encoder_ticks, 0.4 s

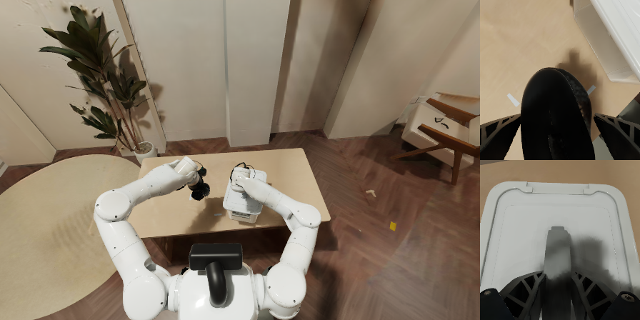R joints -13 -60 13 -88 137 22 -86, 556 -112 201, 47 -15 -87, -22 -97 4, 24. L joints -26 -55 36 -86 -115 56 2, 511 131 216, 20 -16 -97, -64 -77 -1, 70. Camera -129 -52 1206, 65 -2 -76, -1 -100 2
1895,1365,2191,1045,3612,2296,1069,24,1747,1419,2463,1066,744,2686,2069,70

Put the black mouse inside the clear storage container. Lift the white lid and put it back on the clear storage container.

1952,1360,2114,1050,3651,2259,1101,8,1703,1391,2528,1067,722,2651,2038,50
